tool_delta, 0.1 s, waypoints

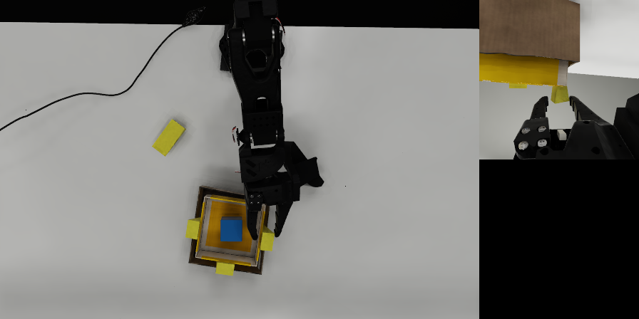R 43 642 -97, 9 43 -90, 99 6 13, 26. Camera 738, 1 100 2, 100 -1 0

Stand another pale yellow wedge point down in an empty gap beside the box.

R472493480500497500502
